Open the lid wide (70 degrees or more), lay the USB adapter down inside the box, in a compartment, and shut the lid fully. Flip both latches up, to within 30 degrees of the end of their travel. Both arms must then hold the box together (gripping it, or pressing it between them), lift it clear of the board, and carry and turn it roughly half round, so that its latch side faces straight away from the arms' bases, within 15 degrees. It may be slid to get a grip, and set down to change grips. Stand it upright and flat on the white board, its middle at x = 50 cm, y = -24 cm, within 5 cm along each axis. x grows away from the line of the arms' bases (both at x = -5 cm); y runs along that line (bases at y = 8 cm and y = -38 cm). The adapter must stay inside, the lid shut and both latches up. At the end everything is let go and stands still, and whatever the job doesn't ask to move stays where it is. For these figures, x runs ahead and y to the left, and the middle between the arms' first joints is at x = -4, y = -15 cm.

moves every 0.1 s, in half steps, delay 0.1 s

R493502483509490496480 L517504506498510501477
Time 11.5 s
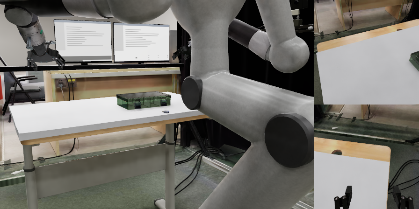C510 R528510611446555563577502564070e616503517 L415513485492560580599498512070e488473392

R487506467519482493480 L537508511496518501477
R479518437528472484487 L563514518494528502484
R474524418534464482500 L581516524495534504500
R470532402535460480500 L593520527493538505500e481460480
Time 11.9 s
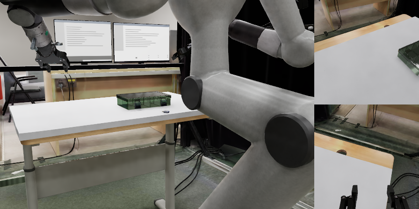C510 R524509604440547564567486573051e626499517 L424515488502562579600500497047e487471391

R468534399535462480500 L597522528493538503500e472456479
R465532397536462481500 L601524526492538501500
R468532399536462481500 L599524527493536503500
R469534400536462481500 L598522530495536504500
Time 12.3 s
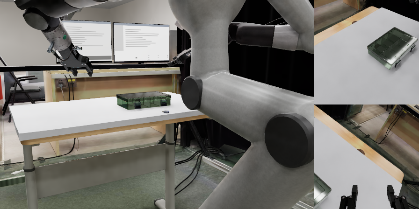C510 R517514585429538559542457580051e639489519 L443519493520566573596502471047e482464388

R468536403536462481500 L598522530494538502500e447478502
R468538405536464481500 L598524530493538503500e434480507
R467536408536464483500 L597528528493538505500
R466538410536462483500 L598528530494538502500
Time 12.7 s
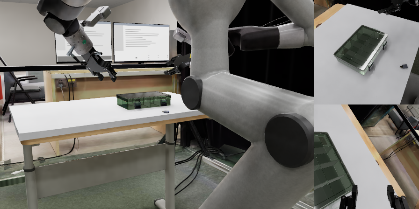C510 R510520565419533548515432572051e642485524 L462524499536570562585503448047e472462389

R467540412536462483500 L596528530494538502500
R468544414536464483500 L592530532495538504500
R470548415536464483500 L590532531495538504500
R472548425536464483500 L578534529495538504500
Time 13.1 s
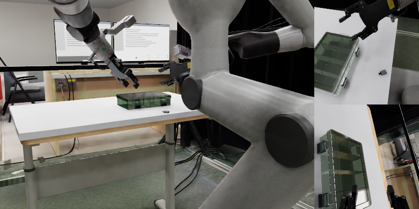C510 R504528547412532534488414550051e639486528 L482531505549573548569502427047e457464398

R475548437536464483500 L564534526495538504500
R482536460529470486500 L541528522495532504500
R488524475523478488500 L523520519497524503500
R494510490513488495500 L510510513501510502500
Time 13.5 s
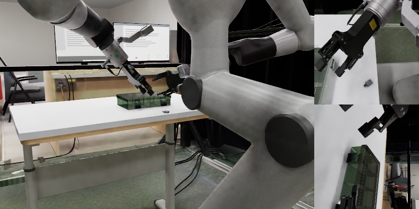C510 R500536536409535521470408524051e635488532 L493538509556576531549499413047e447472411

R499504496 L503502507
hold
hold
hold
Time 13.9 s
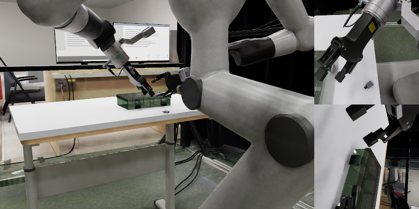C510 R499537535409536519468407520051e634489533 L494538510557577530547500412047e446474414

R501520502505500502476 L513506506500512500490
R501536502510500504476 L526512511499522503490
R497548508514500507484 L540518525501532502493
R492550512514500509500 L551526531501538502500e484544590
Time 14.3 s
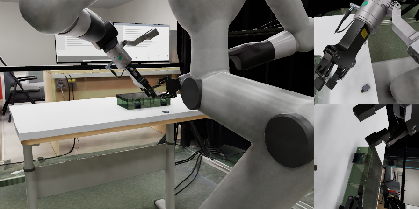C510 R499541536408532521471406515029e633490533 L498541511559577523537500407038e446478419

R490538517513500506500 L553536535501540504500e484540601
R488520518510500504500 L547542531500542506500
R488504518505500502500 L538542524501542502500
R490502517 L527542519501542502500
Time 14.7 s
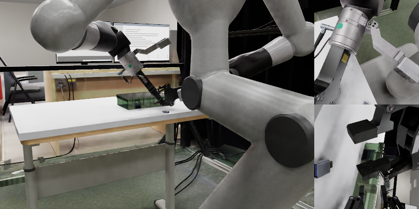C510 R497548539407526524474404507028e630493531 L508549515561579505508500400038e444486437

R491496514 L509534512500532504500e484498573
R492494512 L506520509501524502500e474484560
R494488507 L491516504501514504500
R496480506 L494514502
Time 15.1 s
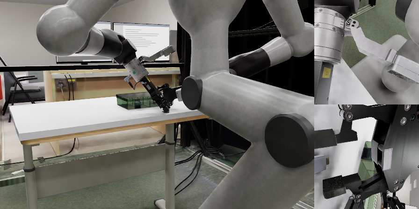C510 R496548541407527524474404507028e629493532 L510555517560580492486500401038e443488450

R498478505 L498512501500500500471
R500480506 L500510500498500501471e479480517
R500478506 L502508499498500501480e472474522
R499478507 L492508501499500503493
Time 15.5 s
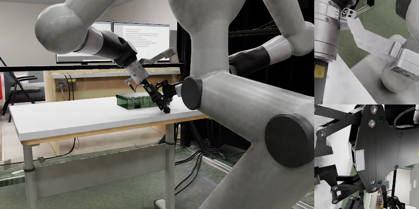C510 R496544541406527523474404507028e629492533 L511557517560579491485500401016e442486452

R494478513497502499500 L493508499501500502493
R493478520495502498500 L493506499501498502493
R489470526489502494500 L480492493500492500490e471468492
R486466529483504490500 L469476487499484498490e461454477
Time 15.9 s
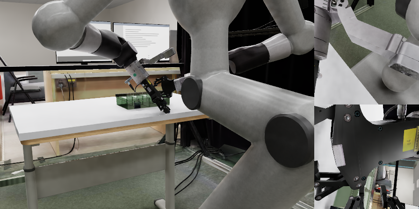C510 R495540544407530523472405511028e630491535 L511556517561579492486501401015e439483452

R481448538478504489500 L438458484500478500490
R478440541476502488500 L423450479500472496490
R477430555476502488500 L402454487500470496490
R475428562475504486500 L393460491500470496490
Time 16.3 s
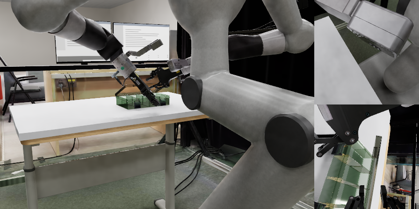C510 R492532550412543518463412529028e628489540 L499548514564577503503501400015e431472443

R477432576475504486500 L390466510501470497490
R477438582475502486500 L387474519501470497490
R484450590475504486500 L393480539500470496490
R489458591475504486500 L395484549500470496490
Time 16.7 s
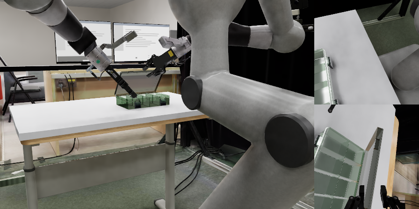C510 R489522563418557508453426547028e622488549 L478541517565574517524501403015e428462434

R494474578480504487500 L409488562502470495490
R499482567482504488500 L419494567502470495490
R499490541487502490500 L448498558500476496490
R499490530494502496500 L467498546501480497490
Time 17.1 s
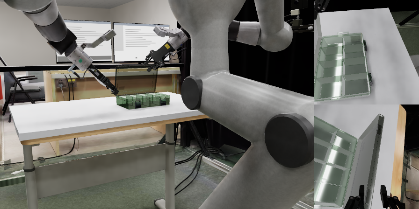C510 R489519577425566500446439559028e615486556 L461539528563571530543500410015e427462436

R498494512 L484498526502490499490
R498498505 L493498509
hold
hold
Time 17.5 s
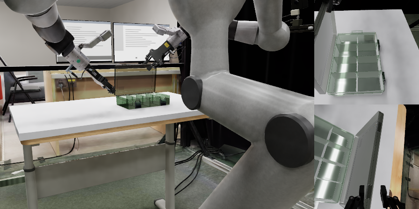C510 R489518579426567499446441560028e614485558 L458539533562571535549500413015e428464437

hold
L514500509
L533500517
L556498527
L566500532
L569512533
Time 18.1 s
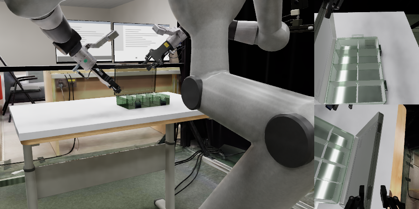C510 R488518579426567499446441560028e613485558 L465540537561571535550500413015e429467440

L565524532
L545536521499500498490
L526542511
L509536501
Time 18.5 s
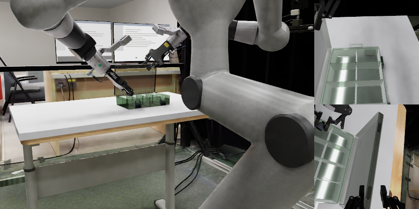C510 R488518579426567499446441560028e613485558 L475545542561571535549500413015e431472445

L506524498
L502512499
L502508499e507510495
L499502498500498500514e506508493
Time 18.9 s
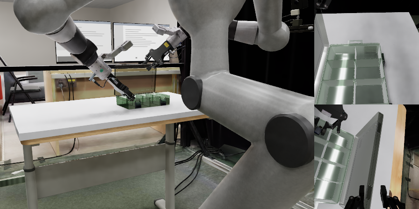C510 R488518579426567499446441560028e613485558 L476549543561571535549500413015e432474446

L499500498500498500510
L496480495500500500508
L491462493
R509502486 L464452486504500494500
